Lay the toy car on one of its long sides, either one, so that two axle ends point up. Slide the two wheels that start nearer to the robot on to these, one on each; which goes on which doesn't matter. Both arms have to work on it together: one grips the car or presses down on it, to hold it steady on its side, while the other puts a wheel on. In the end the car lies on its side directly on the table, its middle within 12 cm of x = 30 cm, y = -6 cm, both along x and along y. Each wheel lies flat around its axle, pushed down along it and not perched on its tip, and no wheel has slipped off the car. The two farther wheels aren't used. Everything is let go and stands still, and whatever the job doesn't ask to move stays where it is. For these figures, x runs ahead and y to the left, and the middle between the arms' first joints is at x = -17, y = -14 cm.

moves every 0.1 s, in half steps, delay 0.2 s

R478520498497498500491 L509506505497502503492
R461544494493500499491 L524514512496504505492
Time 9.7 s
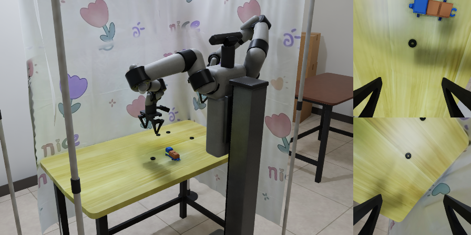C520 R538646729480595522518481596089e603543700 L467671670498600500565502424089e462582594

R465542495493500499494 L527514515496506502495
R468544491491498498486 L524514512496504502489
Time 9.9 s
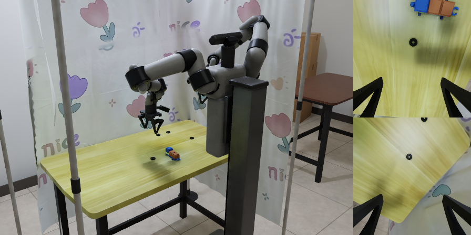C520 R535648729480596521517482597083e600543702 L468671671496600500565503424084e462583595

R460548495492500501486 L518514513496504505489e495502537
R445554491489498501492 L527518515495506503494e494502545
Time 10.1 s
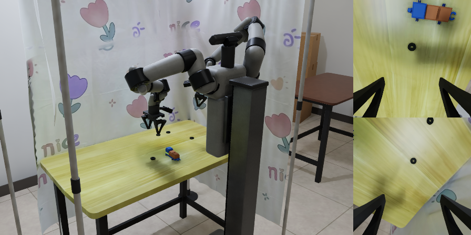C520 R532652728480596519516484597077e595545706 L470672672495600499564502423079e461585599

R474540491491500498500 L517508514
R474542497493500499485 L517508517497504503489
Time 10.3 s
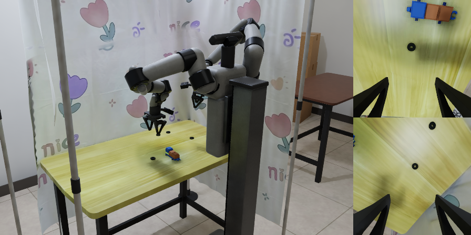C520 R526656728479596517516487598065e590548709 L472674672493600496563501423069e460585602

R469552500492500501485 L521516515496504505489
R460566498489498501492 L531522516495506506494
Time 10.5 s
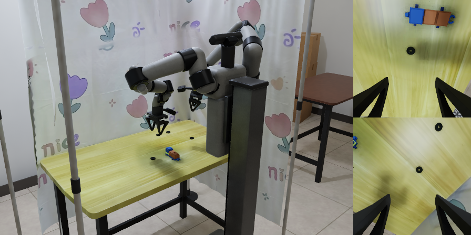C520 R523660727479597514515489598062e585551712 L474674674492600496562501422067e460586605

R476574504488496498500e451544524 L534524518496506505494
R492576516491496498500e461546522 L530524520496506505493
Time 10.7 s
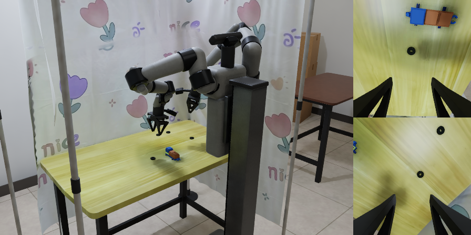C520 R519665728478597512515491598049e581554715 L475676675490599494562502422058e460587609

R502576523494496498500 L530526520496506505500e504518558
R522576524494496498500 L536530517493506505500e506520562
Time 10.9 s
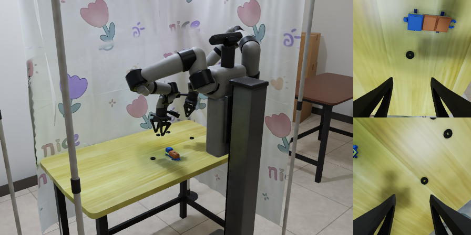C520 R516671728477597508514495599049e577558717 L478678677488599493561502421054e459590613

R531572528494496498500 L535528521493506505500
R536568532494498498500 L535528524496506505500
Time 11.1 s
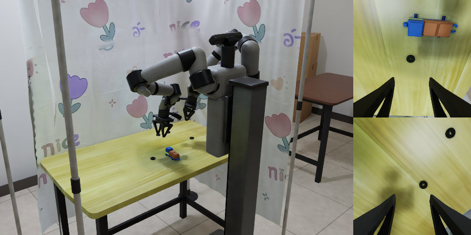C520 R516678731477597507512496599049e574562719 L480681678486599491560502420051e460592618

R525544521e515538520 L525520513
R521546512496498499500e517542520 L526524509496504502500
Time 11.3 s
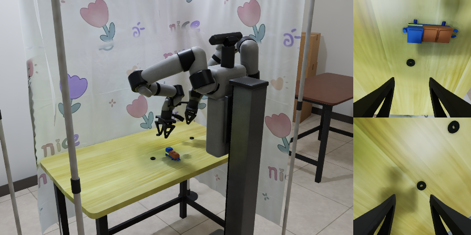C520 R518684734477597505511498599049e574566721 L483683681483598490559502419051e460594624

R521552515 L525526511497504503500
R528560516 L528528510497504503500
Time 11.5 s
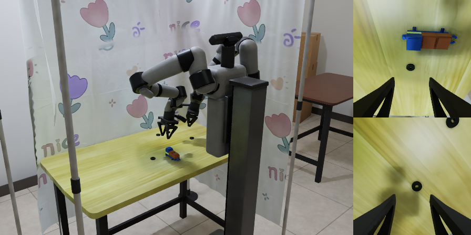C520 R519688737476597504509498600049e575570723 L485685682482598489558501419051e461596628

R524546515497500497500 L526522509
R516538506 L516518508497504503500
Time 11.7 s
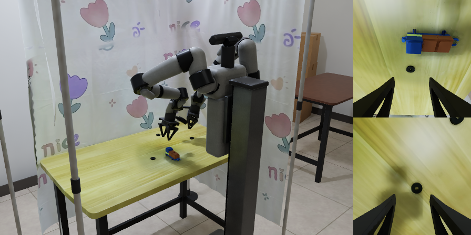C520 R520693738476597503509499600049e575574724 L487687683481597488558501418051e462598630

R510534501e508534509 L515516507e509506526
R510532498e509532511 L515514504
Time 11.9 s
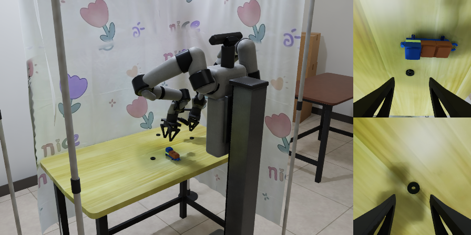C520 R522696740476597503509499600049e575577725 L488689684480597488557501418051e463600633

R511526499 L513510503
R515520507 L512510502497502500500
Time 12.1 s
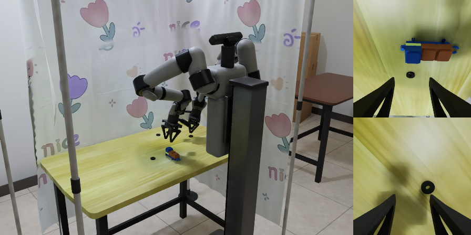C520 R521699739475597502508500600049e575580726 L489690684479597487556501417051e464601635

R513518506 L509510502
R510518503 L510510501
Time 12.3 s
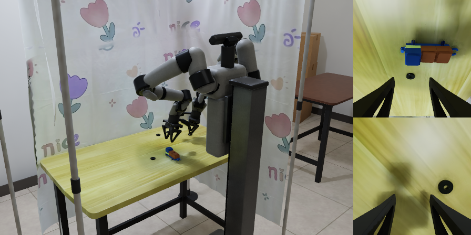C520 R521701739475597501508501600049e576582726 L490691685479597487556502417051e464601636

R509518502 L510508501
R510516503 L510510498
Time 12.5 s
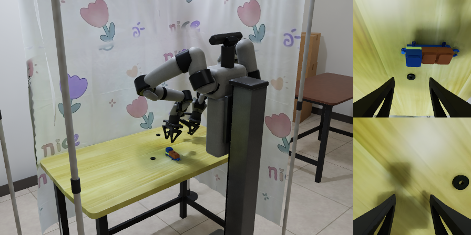C520 R522702739476597501509501600049e576583727 L490691685478597487556502417051e464602637

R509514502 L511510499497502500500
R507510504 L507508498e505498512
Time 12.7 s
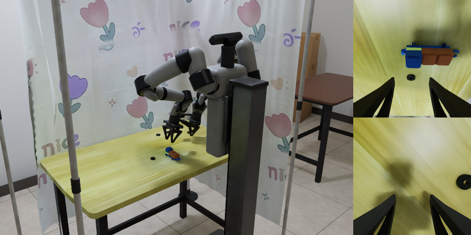C520 R523704739477597501509501600049e575583727 L491692686478597487556501417051e465602638

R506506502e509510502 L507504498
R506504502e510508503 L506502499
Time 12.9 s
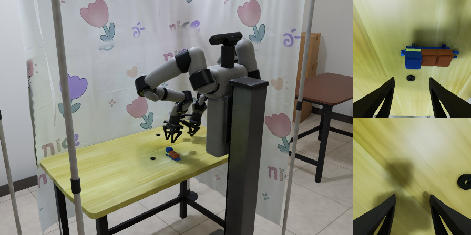C520 R523705739477597501509501600049e575584727 L491692686478596486556501417051e465602638

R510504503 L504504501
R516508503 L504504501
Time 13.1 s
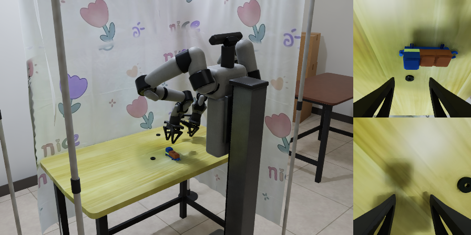C520 R521704740475597502508500600049e575585727 L491692685477596486556501417051e465602639

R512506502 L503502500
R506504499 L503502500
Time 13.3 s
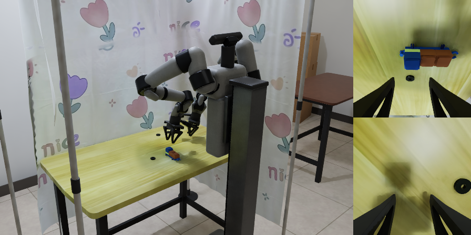C520 R521704740475597502509500600049e576585727 L491692685477596486556501417051e465602639

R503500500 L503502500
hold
